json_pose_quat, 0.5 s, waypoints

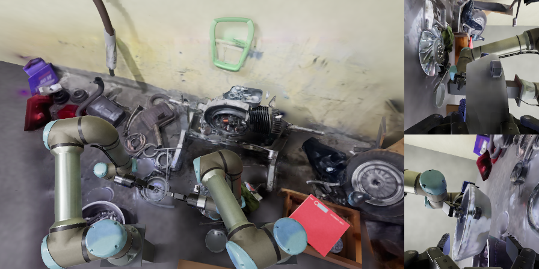R 285 170 225, 25 97 -7, 17 -11 -98, 78. L 319 269 232, -31 -95 -10, -1 -10 100, 35. Camera -114 -8 1547, 52 -1 -85, -1 -100 0
{"right": {"position": [0.285, 0.170, 0.225], "rotation": [0.665, -0.731, 0.022, -0.153], "gripper": 0.078}, "left": {"position": [0.319, 0.269, 0.232], "rotation": [0.663, 0.732, -0.108, -0.112], "gripper": 0.035}}

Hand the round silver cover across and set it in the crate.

{"right": {"position": [0.263, 0.183, 0.258], "rotation": [0.697, -0.696, 0.124, -0.122], "gripper": 0.087}, "left": {"position": [0.296, 0.283, 0.256], "rotation": [0.696, 0.696, -0.122, -0.123], "gripper": 0.000}}
